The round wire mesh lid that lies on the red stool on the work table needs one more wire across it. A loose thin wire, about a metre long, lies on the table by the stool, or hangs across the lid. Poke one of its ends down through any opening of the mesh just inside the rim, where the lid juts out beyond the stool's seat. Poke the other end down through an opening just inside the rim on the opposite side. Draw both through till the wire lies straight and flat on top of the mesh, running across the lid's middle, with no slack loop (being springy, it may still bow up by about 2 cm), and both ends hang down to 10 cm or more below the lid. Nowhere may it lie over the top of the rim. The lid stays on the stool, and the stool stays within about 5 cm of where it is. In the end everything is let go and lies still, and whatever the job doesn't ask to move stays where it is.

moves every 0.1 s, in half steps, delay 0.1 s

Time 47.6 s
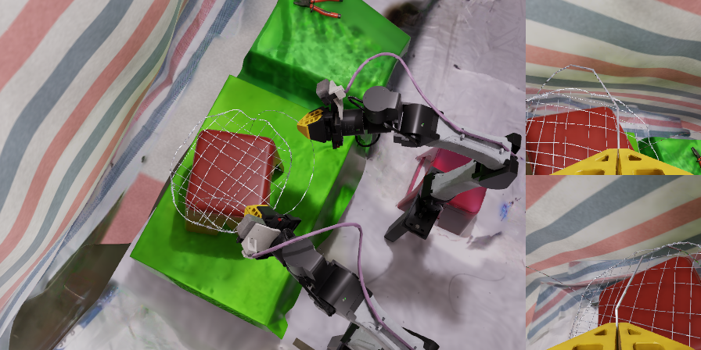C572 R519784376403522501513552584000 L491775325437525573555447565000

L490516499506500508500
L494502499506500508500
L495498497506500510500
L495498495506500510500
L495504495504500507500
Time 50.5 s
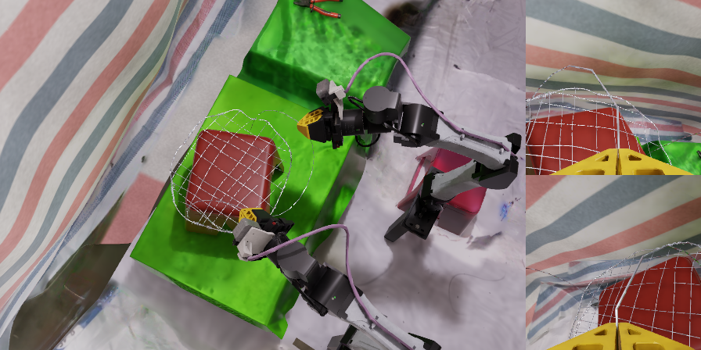C572 R519784376403522501513552584000 L488782326436521574557447563000

R484538492485516492500 L492538515502488482500
R473554491478522488500 L487548519506482475500
R464560495470530488500 L483558527509476465500
R460560502466538487500 L472572528508470459500
R461554507464542489500 L466578529507466454500
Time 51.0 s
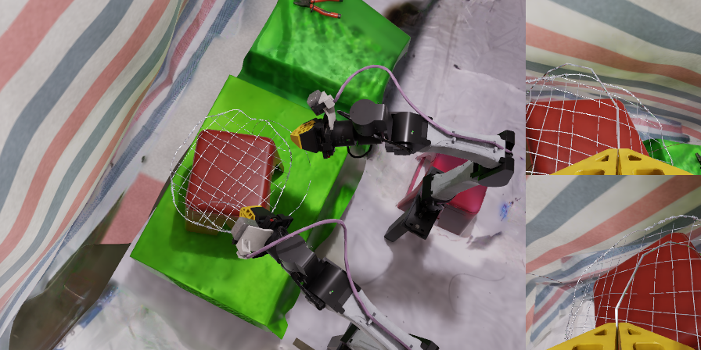C572 R514795372406533507527561575001 L487790329434527570544439565000

R462550511462544488500 L465580524506466452500
R466544518462546488500 L465574518506464450500
R470536521462546488500 L466564512508464451500
R471524524461546490500 L468552511510464453500
R474522522461546490500 L473548510509466455500
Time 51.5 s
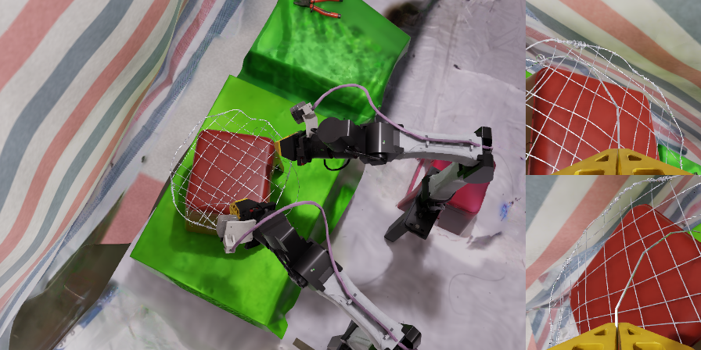C572 R506808373414547521550570550001 L480804333432544559513428568000

R476526523462544488500 L473552510508466452500
R476532523462544486500 L474556512506468452500
R480536524461542484500 L473558510506466450500
R481536526461542482500 L472560505504466450500
R487534528463540482500 L473556499504468452500
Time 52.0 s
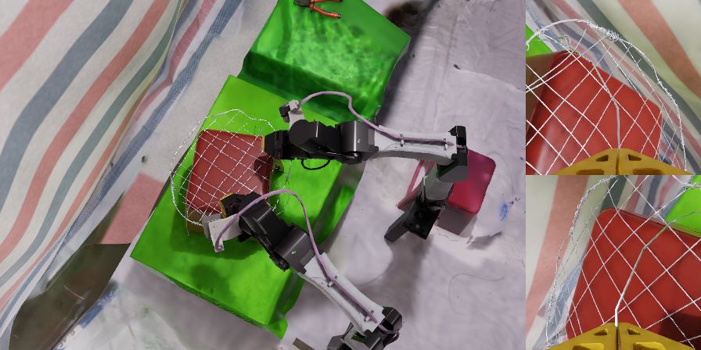C572 R498815375425560527565573518000 L474811338436558551482425563000

R491534529467540483500 L475556494503468455500
R501530529473534485500 L484548490502474461500
R506522526481528487500 L492542492500480467500
R510512519488518491526 L501530494498488477526
R511502513495512495526 L503522495498492483526
